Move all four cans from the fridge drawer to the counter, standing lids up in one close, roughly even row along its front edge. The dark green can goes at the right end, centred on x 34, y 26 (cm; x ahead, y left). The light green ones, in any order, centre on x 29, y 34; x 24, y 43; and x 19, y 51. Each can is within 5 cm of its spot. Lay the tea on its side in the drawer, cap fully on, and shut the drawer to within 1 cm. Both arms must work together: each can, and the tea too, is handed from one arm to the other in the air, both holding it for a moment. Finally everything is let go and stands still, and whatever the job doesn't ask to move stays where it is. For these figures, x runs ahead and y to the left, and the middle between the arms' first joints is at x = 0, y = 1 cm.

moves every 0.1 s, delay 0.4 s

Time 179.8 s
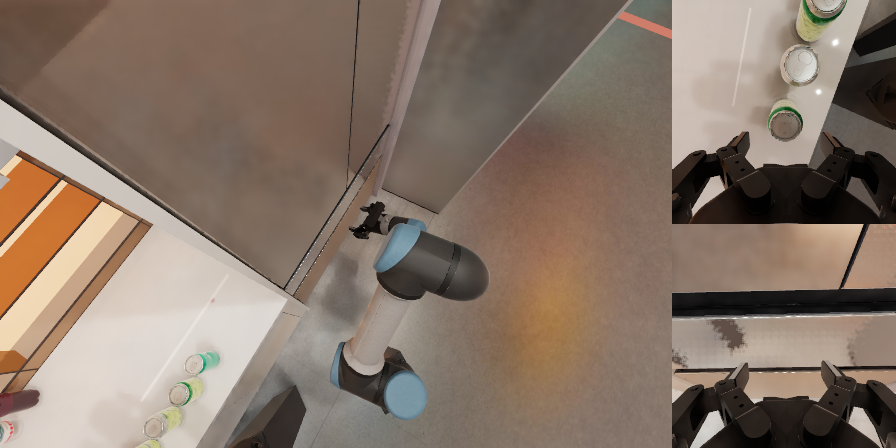C572 R518806357435567537550501587085 L359747166501600499596499473085

hold
hold
hold
hold
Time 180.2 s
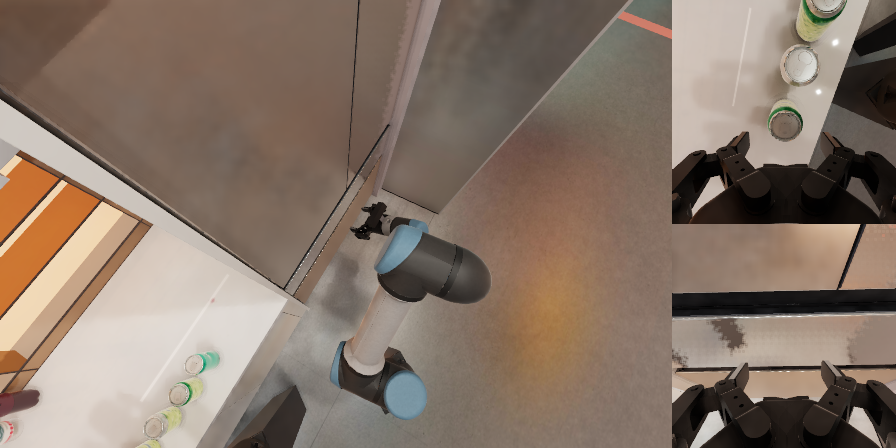C572 R519805356436567537550500587085 L359747166501600499596499473085

hold
hold
hold
hold
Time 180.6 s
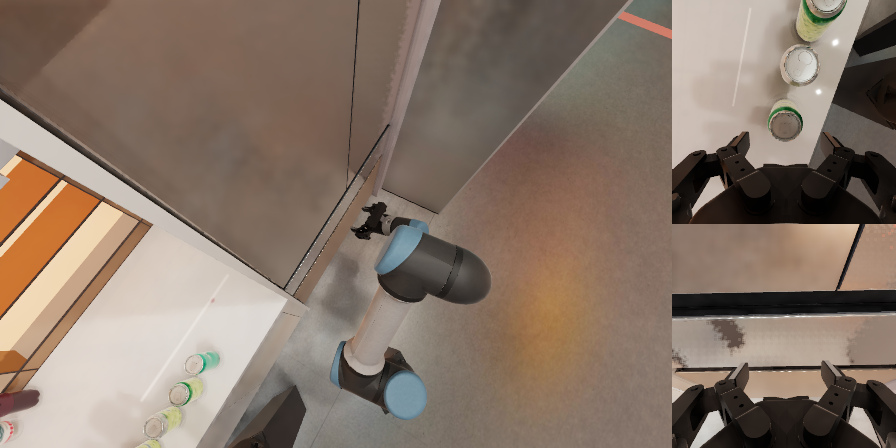C572 R519804356436567537550500586085 L359747166501600499596499473085

hold
hold
hold
hold
